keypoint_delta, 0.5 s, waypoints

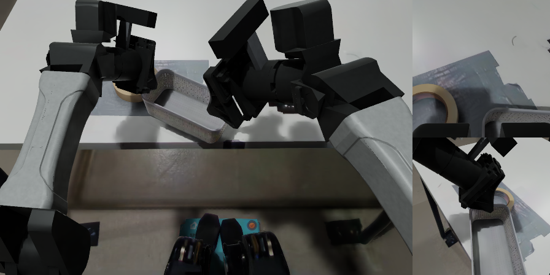R 16 436 383, -70 50 51, 56 -6 83, 48. L -124 524 507, 40 63 66, 89 -8 -46, 3. Camera 611, -2 81 58, 100 2 0

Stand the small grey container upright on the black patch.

R450560537487473498474467495 L500500500495501501503501497
